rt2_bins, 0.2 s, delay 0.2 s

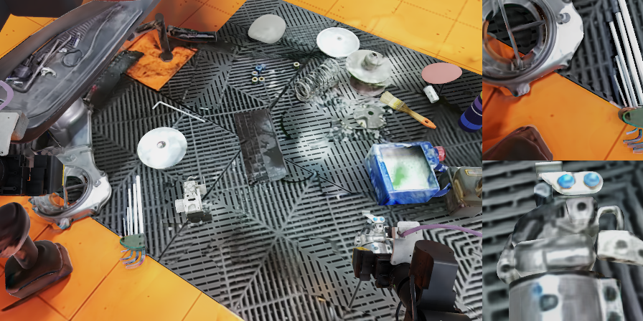R 242 -312 93, 71 2 -70, 4 -100 1, 93. L 275 361 306, 44 -1 -90, 3 -100 2, 94. Camera -2 -22 854, 51 3 -86, 6 -100 0

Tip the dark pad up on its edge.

0 144 142 135 127 127 131 1 128 128 128 128 128 128 0
